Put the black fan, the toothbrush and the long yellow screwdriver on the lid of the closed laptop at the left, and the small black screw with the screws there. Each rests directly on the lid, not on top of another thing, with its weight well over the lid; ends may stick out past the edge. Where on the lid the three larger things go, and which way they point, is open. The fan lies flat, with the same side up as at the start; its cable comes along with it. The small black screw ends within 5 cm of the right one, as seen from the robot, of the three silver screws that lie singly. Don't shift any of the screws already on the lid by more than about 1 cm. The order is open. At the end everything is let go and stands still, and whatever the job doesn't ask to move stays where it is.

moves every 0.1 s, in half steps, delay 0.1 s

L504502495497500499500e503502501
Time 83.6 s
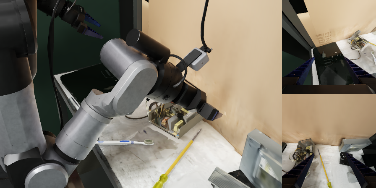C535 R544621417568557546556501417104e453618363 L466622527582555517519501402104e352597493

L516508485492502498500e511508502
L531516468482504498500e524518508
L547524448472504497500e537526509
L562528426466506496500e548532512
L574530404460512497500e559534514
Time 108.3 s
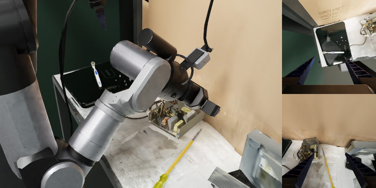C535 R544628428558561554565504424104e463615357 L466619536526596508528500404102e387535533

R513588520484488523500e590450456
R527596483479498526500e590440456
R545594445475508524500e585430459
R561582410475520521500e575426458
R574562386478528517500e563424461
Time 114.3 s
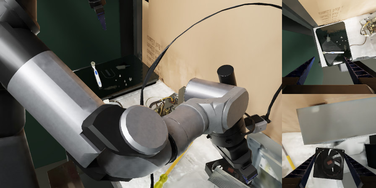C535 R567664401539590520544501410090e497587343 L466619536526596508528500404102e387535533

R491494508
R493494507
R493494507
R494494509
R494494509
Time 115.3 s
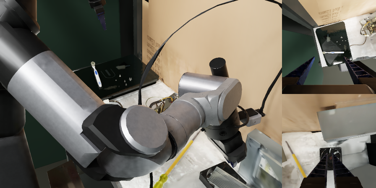C535 R564662404539590520544500410001e497587344 L466619536526596508528500404102e387535533

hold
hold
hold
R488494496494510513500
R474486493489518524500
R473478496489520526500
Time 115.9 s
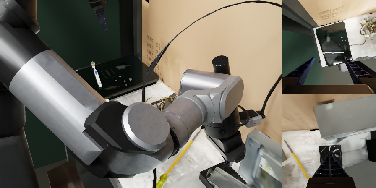C535 R562662402534593515539500408000e499586346 L466619536526596508528500404102e387535533

R471482492487520528500
R471484492488522529500
R470484494488522529500
R470484491487522528500
R470486494487520528500
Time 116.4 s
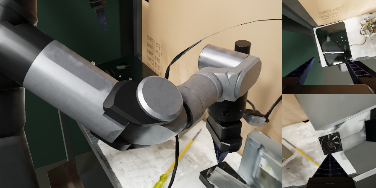C535 R554658400510600499521497402000e504582358 L466619536526596508528500404102e387535533

R483492496494544516500
R497498499498568501500
R501500497500586496500
R497502499500596496500e500500481
R498500501501600494500e498500478
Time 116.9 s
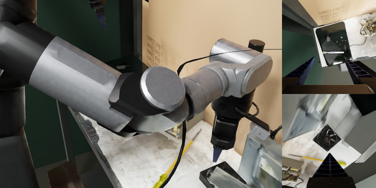C535 R551656399500600494463494407000e505581363 L466619536526596508528500404102e387535533

R502500496497602492500
R500500500500604493500
R498500501501602494500
R498500501501602494521
R498500501500604493521e491510482
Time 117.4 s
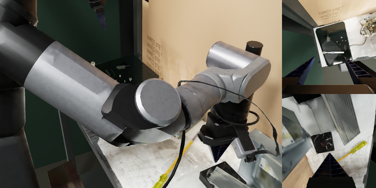C535 R551656399500600493402498480003e504584358 L466619536526596508528500404102e387535533

R498500501500596493536e494506483
R499500498498588494523
R506506498500562496536
R513512501502538499526
R516514499502532499538
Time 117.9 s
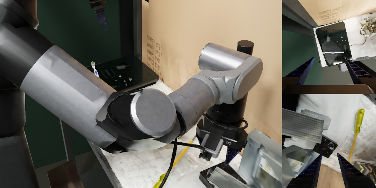C535 R552657398499600493415503553057e502586357 L466619536526596508528500404102e387535533

R516514499501534497526e506492506
R514514500501534497529e506492506
R514514496499532498517
R512514500499530498509
R511512502501526497500
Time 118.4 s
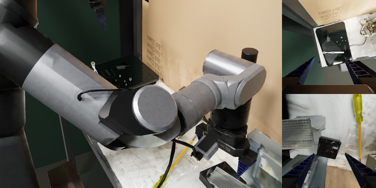C535 R555661398499600493435505576102e502586359 L466619536526596508528500404102e387535533

R508510502501520497500
R507510500500520500500
R506510498500520500500
R509510499501520497500
R506508501502514499500
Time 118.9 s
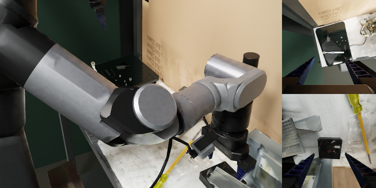C535 R557664398499600493452506587103e502587362 L466619536526596508528500404102e387535533

R501504502500506500500
hold
hold
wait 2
R502518499503498501500
R502536499
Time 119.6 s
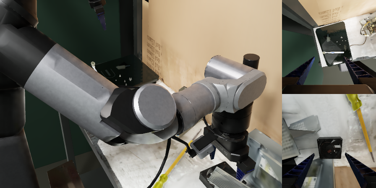C535 R557665398499600493455506589103e502587363 L466619536526596508528500404102e387535533

R498544497
R498544497
R498532497
R498522497
R502510499500500500460
